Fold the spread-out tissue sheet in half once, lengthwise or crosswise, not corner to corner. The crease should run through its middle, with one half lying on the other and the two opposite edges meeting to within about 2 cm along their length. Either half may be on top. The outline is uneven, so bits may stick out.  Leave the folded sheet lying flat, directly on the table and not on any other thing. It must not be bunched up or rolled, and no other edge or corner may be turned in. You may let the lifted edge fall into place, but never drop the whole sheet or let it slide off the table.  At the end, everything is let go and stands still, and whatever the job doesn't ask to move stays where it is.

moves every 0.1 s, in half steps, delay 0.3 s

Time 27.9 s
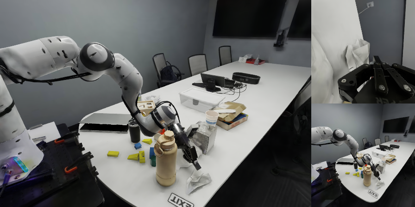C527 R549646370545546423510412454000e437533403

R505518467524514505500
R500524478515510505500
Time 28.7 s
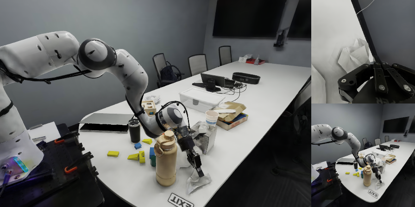C527 R550650364537559429505422437000e442529396

R509518495
R509518495
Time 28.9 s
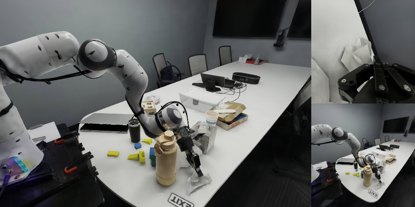C527 R549651365537560429506422437000e442530396

R507520499
R505520498
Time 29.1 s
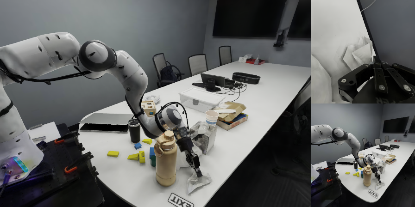C527 R549652366537560429506422437000e442530396

R506516496
R508510493
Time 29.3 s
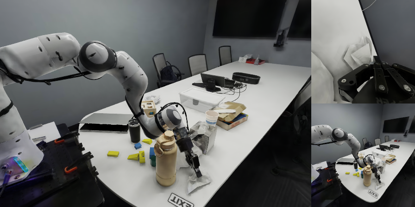C527 R549653366537560430506423437000e442531396

R510506489
R510504489
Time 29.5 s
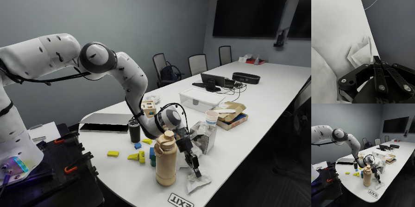C527 R548654367537561430506423437000e442532396

R511504487
R509502486
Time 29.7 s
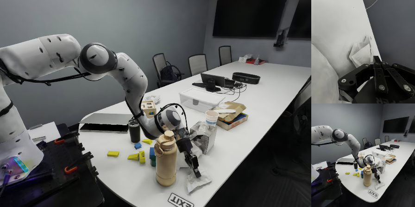C527 R548655367537561430507423437000e442532396

R508502488
R504500491
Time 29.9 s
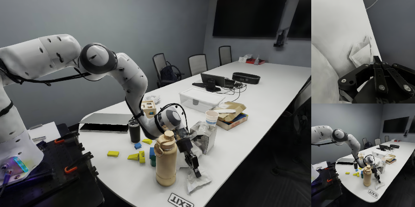C527 R548655367537561430506423436000e442532396

R503500493
R503500493
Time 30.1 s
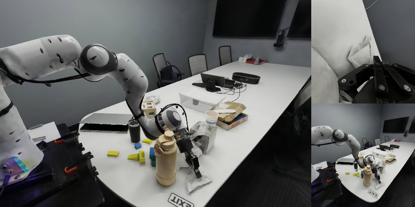C527 R549655367537561430506423436000e442533396

R503500493
R503498493
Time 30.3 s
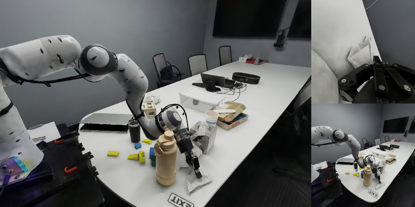C527 R549655367537561430506423436000e442533396

R502498492
R502498492
R502498492
R502498492
R502498492
R501500494
R503500495
hold
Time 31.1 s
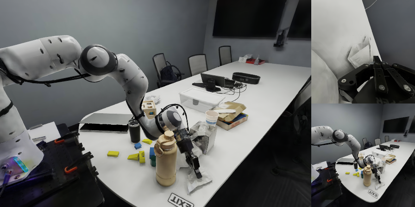C527 R549655367537561430505423437000e442533396

hold
hold
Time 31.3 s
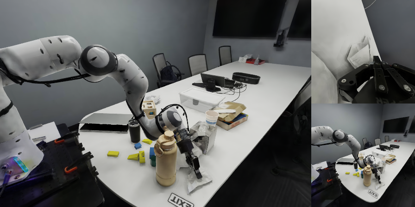C527 R549655366537560429505423437000e442534395

hold
hold
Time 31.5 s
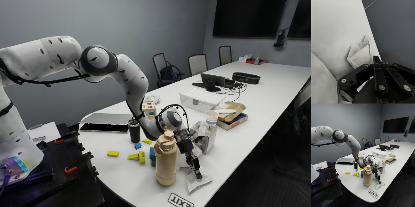C527 R549655366537560429505423437000e442534395

hold
hold
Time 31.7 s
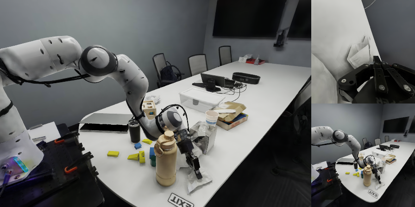C527 R549655366537560429505423437000e442534395

hold
hold
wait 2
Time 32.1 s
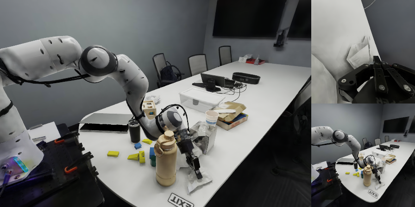C527 R549655366537560429505423437000e442534395

hold
hold
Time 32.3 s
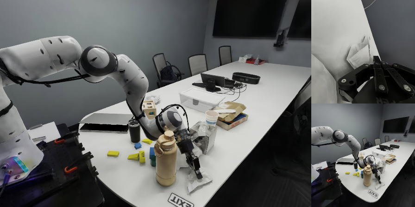C527 R550655366537560429505422437000e442534395

R497480505
R496460509
R491442518496498498514
R484426523495498497505
R471416537492496498509
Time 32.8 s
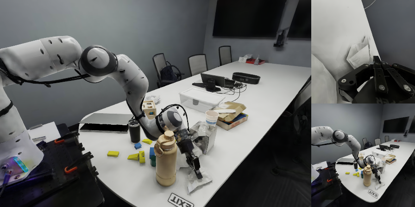C527 R550655366537560429506422437000e442534395

R459412544487494498500
R445408554486494498524
